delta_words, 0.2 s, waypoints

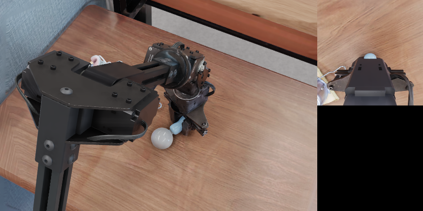R 42 621 367, 1 100 1, 61 0 -79, 22. Camera 633, 0 84 54, 100 0 0

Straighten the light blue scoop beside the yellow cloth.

R up 31 tipnear 1 close 6
